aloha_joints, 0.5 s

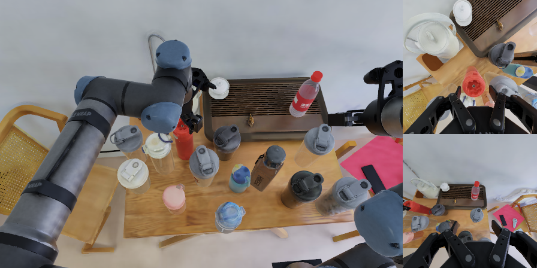R joints -72 -52 -112 -77 80 16, 371 -365 417, 49 -1 -87, 0 -100 1, 88. L joints -104 -97 -96 -78 90 26, 483 42 233, -1 0 -100, -64 -77 0, 75. Camera 63 13 997, 45 -3 -89, -7 -100 0
[-1.811, -1.686, -1.668, -1.363, 1.569, 0.452, 0.86, -1.251, -0.914, -1.959, -1.352, 1.404, 0.271, 1.00]

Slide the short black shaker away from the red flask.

[-1.812, -1.671, -1.610, -1.429, 1.571, 0.450, 0.58, -1.251, -0.914, -1.959, -1.352, 1.404, 0.271, 1.00]
